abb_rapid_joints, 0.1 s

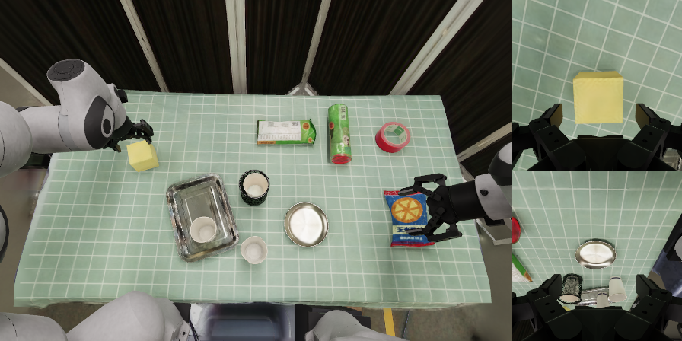R joints -5 -20 -32 -150 18 110 -2, 307 -358 233, -4 57 -82, -100 -7 0, 85. L joints 42 13 -26 -135 10 146 -59, 494 382 114, 0 -1 -100, 37 -93 1, 85. Camera 138 -2 876, 36 1 -93, 6 -100 1
T_ROB_R: MoveAbsJ [-4.9,-19.6,-31.8,-149.7,18.2,109.8,-1.5], vmax, fine, tool0;
T_ROB_R: g_MoveTo 84.6;
T_ROB_L: MoveAbsJ [41.8,13.3,-25.9,-135.1,10.2,146.5,-58.5], vmax, fine, tool0;
T_ROB_L: g_MoveTo 84.9;

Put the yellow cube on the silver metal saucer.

T_ROB_R: MoveAbsJ [-4.9,-19.5,-31.8,-149.7,18.3,110.1,-1.4], vmax, fine, tool0;
T_ROB_R: g_MoveTo 85.0;
T_ROB_L: MoveAbsJ [41.6,14.5,-25.5,-135.0,11.0,147.5,-59.3], vmax, fine, tool0;
T_ROB_L: g_MoveTo 85.0;
